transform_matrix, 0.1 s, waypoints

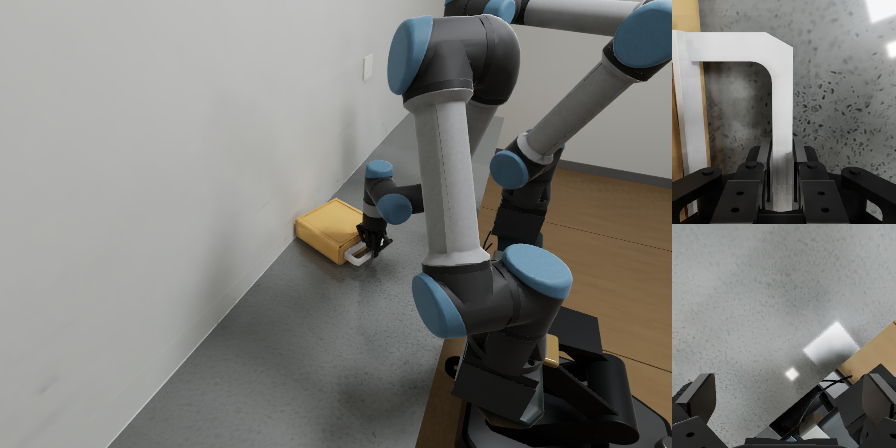R 323 -333 422, -1 1 -100, -67 -74 0, 85. L 394 61 41, 0 0 -100, -94 33 -1, 11. Camera 104 918 798, 35 -73 -59, -90 -44 0
right matrix: 0.741 -0.671 -0.015 0.323 -0.671 -0.741 0.012 -0.333 -0.019 0.001 -1.000 0.422; gripper: 0.085
left matrix: -0.334 -0.942 0.005 0.394 -0.942 0.334 -0.002 0.061 0.001 -0.005 -1.000 0.041; gripper: 0.011

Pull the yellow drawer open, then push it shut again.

left matrix: -0.343 -0.939 0.000 0.377 -0.939 0.343 0.001 0.066 -0.001 0.001 -1.000 0.040; gripper: 0.000
